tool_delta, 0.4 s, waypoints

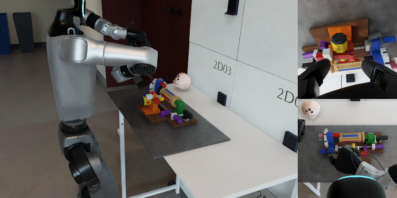R -32 378 1015, 46 87 15, -24 -4 97, 49, tips -17 55 129, -18 113 126, -50 44 59. L -33 316 1206, 17 99 1, 98 -17 12, 0, tips 5 81 118, 7 87 124, 46 41 54. Camera 514, 0 40 92, 100 -1 0

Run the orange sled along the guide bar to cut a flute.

R517487518500487494514t499496500i499503500m500500500 L500500500500500500500t500500500i500500500m500500500
